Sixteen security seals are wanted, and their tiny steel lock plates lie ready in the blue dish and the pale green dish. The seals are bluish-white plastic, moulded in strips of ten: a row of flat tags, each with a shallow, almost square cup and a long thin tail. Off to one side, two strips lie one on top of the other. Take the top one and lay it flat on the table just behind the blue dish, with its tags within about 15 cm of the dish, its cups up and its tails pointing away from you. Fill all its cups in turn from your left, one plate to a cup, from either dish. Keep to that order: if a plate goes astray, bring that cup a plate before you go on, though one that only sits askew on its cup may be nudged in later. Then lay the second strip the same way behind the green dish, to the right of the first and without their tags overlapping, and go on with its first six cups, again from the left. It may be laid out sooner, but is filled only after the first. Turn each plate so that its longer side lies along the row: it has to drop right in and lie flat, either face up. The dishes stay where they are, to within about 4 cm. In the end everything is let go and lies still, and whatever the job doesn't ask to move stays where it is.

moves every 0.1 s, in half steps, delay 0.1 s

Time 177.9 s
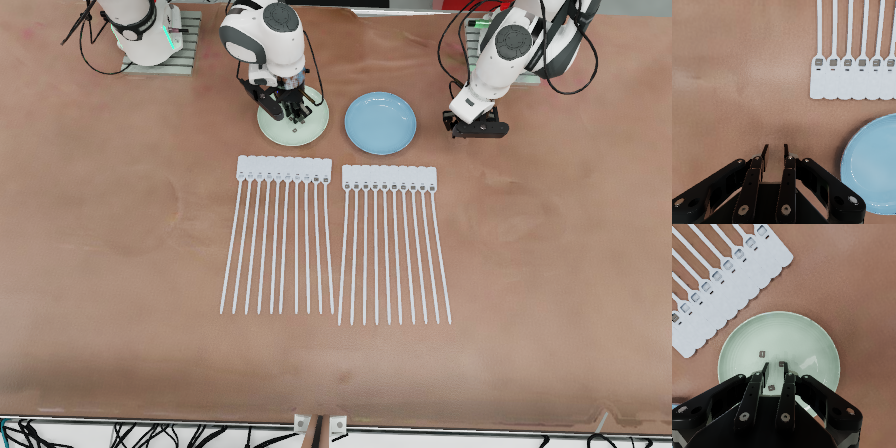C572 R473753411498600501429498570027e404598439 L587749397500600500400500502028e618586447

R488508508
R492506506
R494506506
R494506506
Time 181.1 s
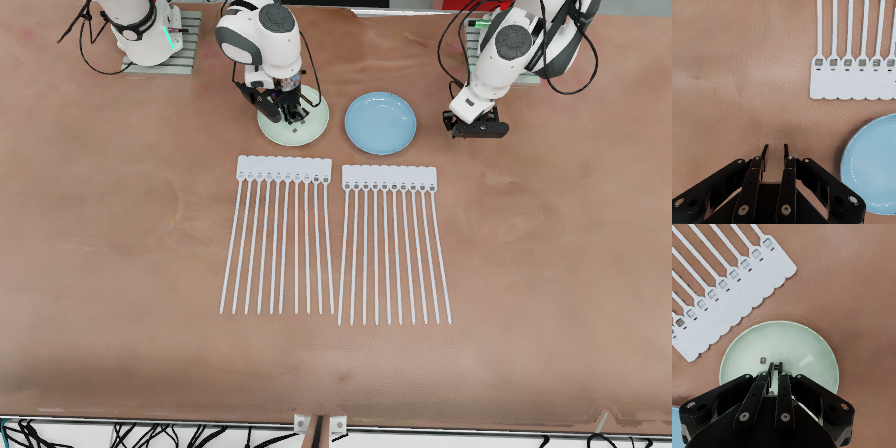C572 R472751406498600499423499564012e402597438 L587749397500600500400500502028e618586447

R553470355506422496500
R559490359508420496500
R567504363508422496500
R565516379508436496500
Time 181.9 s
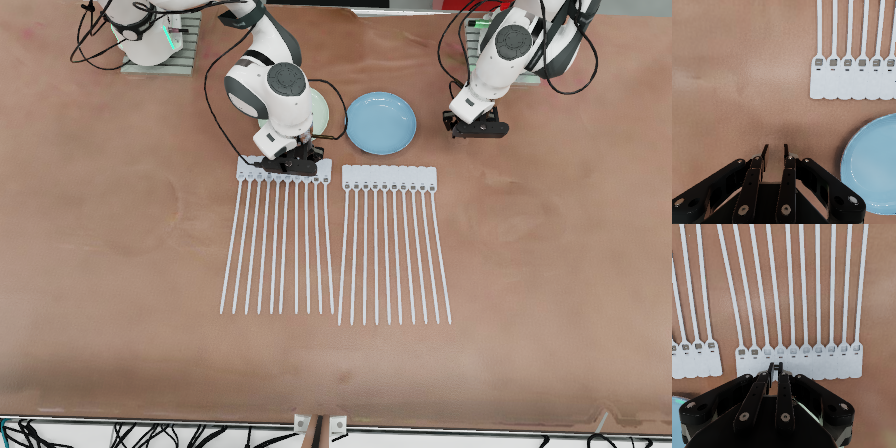C572 R480749370500600500400500507012e404608422 L587749397500600500400500502028e618586447

R528516474504490498500
R522508480502494498500
R520502482502494498500
R518494484
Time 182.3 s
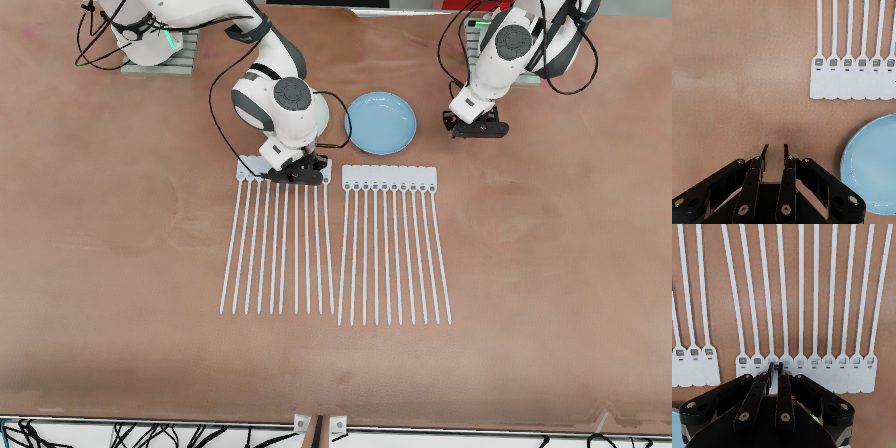C572 R482754368499600501400499504012e406612418 L587749397500600500400500502028e618586447

R518490484
R516490484
R516490484
R516490484
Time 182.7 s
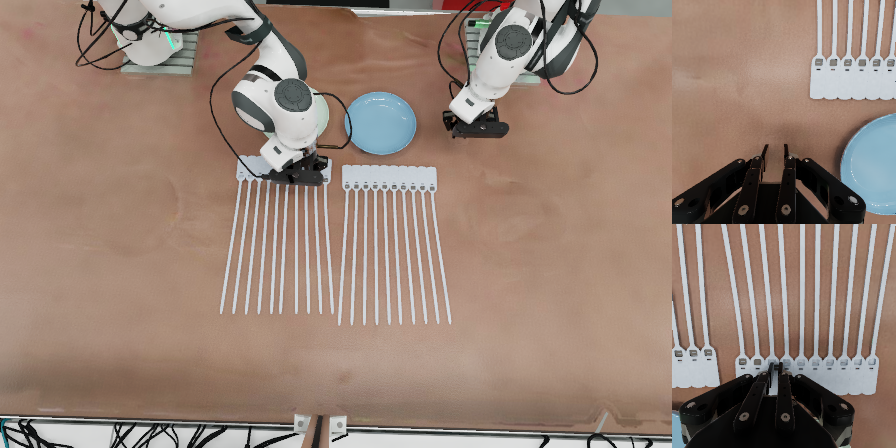C572 R482754368500600501400500504012e406613418 L587749397500600500400500502028e618586447

R514490488
R510494492
R506498498
hold
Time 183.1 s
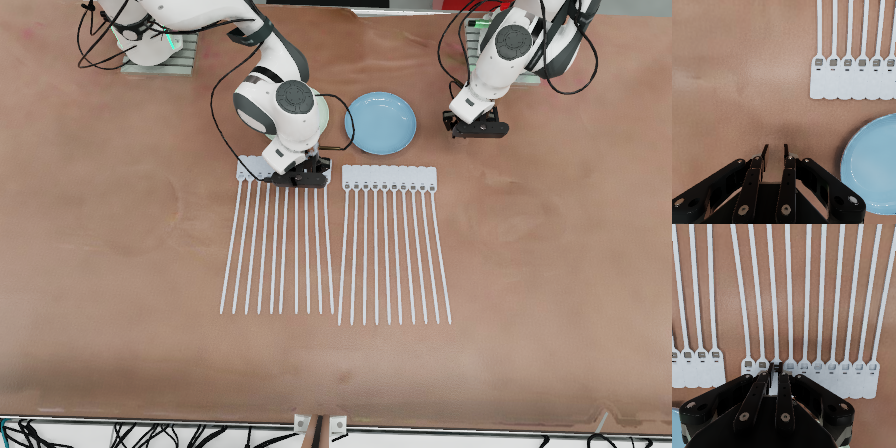C572 R484753365500600501400500502012e406613417 L587749397500600500400500502028e618586447

R500502504
R500500504
hold
hold
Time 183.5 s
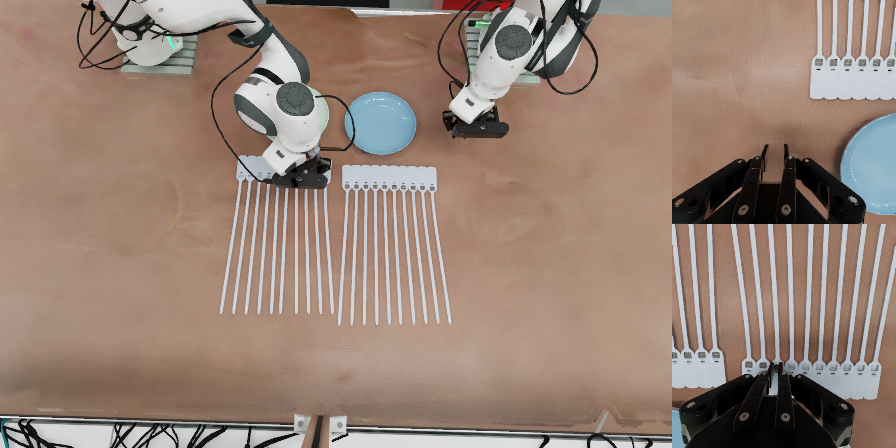C572 R484753366500600502400500502012e406614416 L587749397500600500400500502028e618586447

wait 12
R498502502e500500502
R498508504e502502500
R498512504e502504498
R498512504e502504498
R498512504
R498512504
R498512504
R498510504
R500508502
R502506500
R502502498
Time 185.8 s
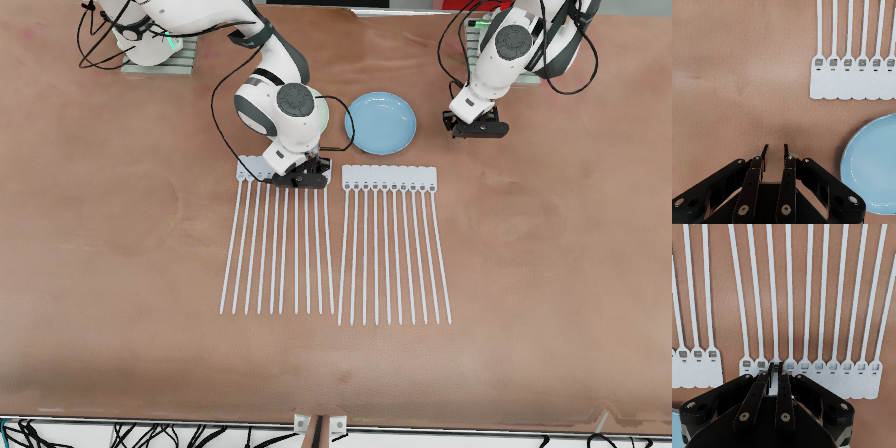C572 R484754366500600502400500502012e406614416 L587749397500600500400500502028e618586447

R504500496
hold
hold
hold
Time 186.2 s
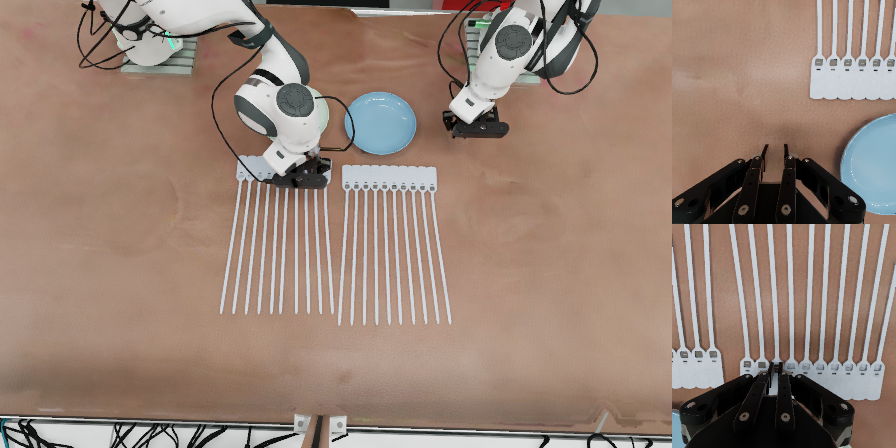C572 R484755366501600502400501502012e406614416 L587749397500600500400500502028e618586447

hold
hold
R498500498e500500500
Re500500500
Re500500500
Re500500500
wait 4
R500500500500500500516
R500500500500500500516
R500500500500500500516
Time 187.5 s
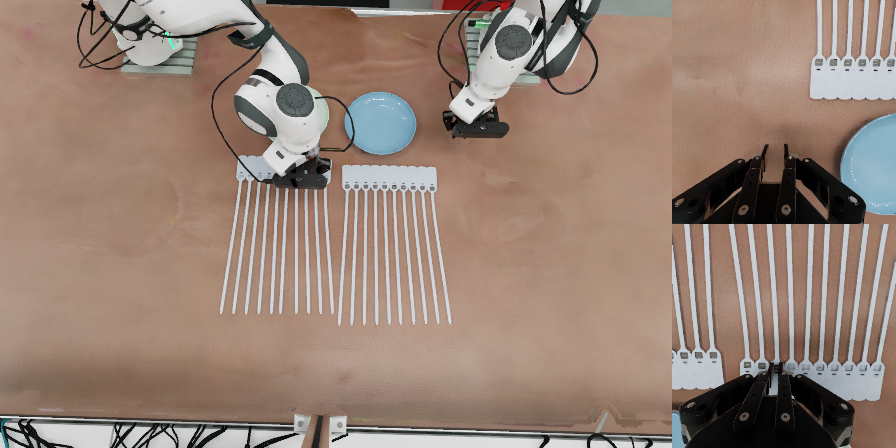C572 R484755366501600502400501502018e406614416 L587749397500600500400500502028e618586447

hold
R498488502
R498476504
R490454534498482500500
R483432564498464500500
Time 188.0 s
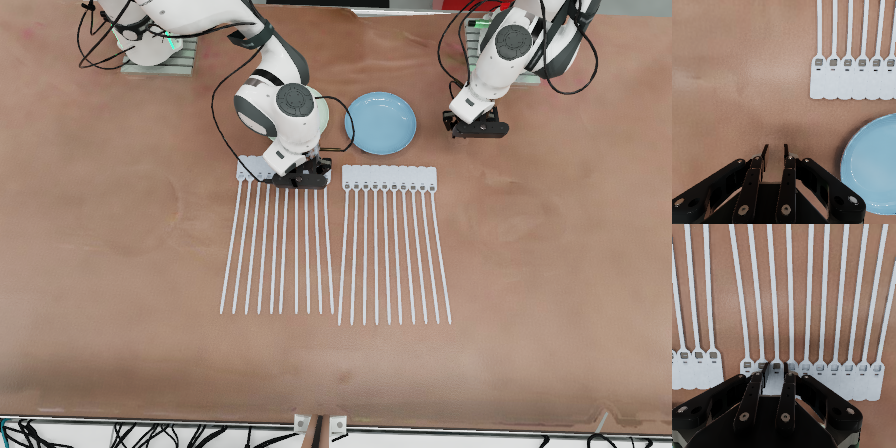C572 R484754366501600501400501502027e406613417 L587749397500600500400500502028e618586447

R469434604496440502500
R455444632496426502500
R443460645494418502500
R437474647494416502500
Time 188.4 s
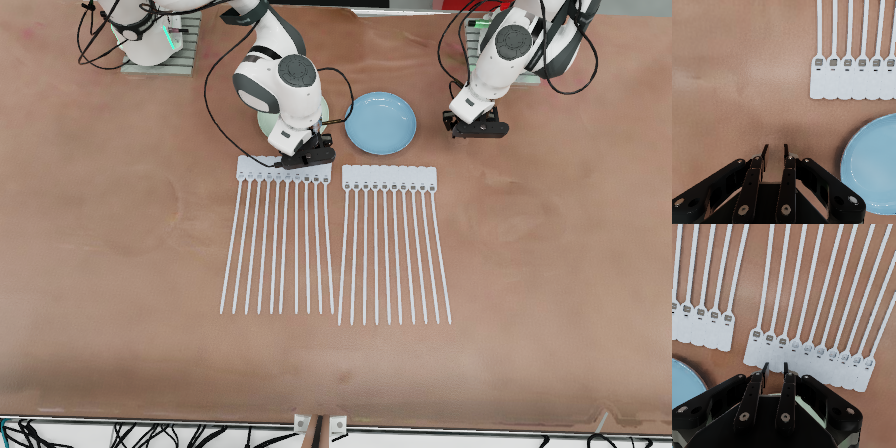C572 R484749379500600500403500474027e403607422 L587749397500600500400500502028e618586447

R439494623496430502500
R445506599496442500500
R459514562498460500500
R468518538498474500500
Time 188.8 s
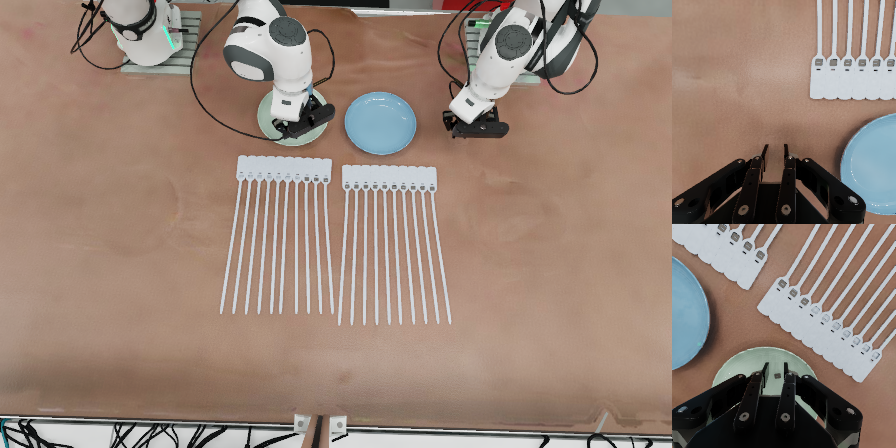C572 R478750398500600498417499444027e400601428 L587749397500600500400500502028e618586447

R480512520498484500500
R488508510498490500500
R494506504498494500500
R496506500
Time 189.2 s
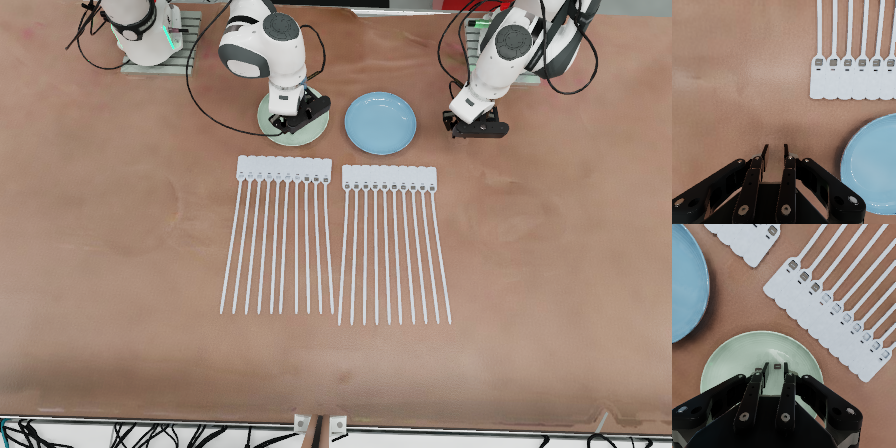C572 R475753402500600497422498437027e400601429 L587749397500600500400500502028e618586447

R498506500
R498506500
R498506500
R498506500
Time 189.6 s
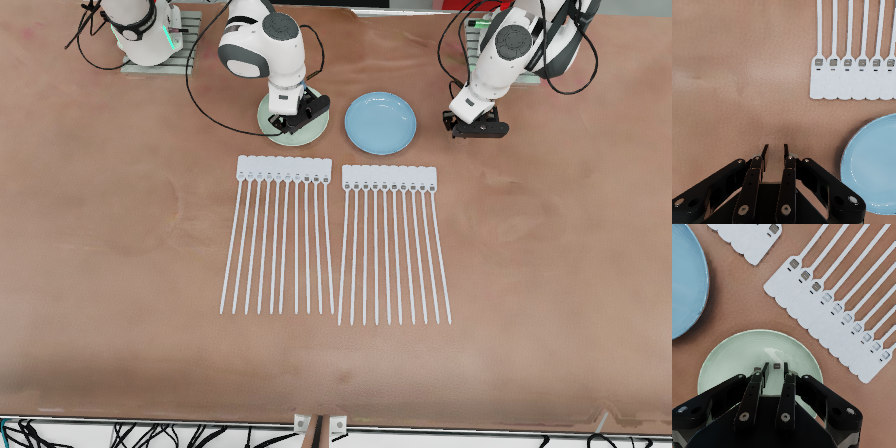C572 R475754403500600496423498436027e401601429 L587749397500600500400500502028e618586447

R500506500
R500506500
R500506500
R500506500
R500506500
R502506500
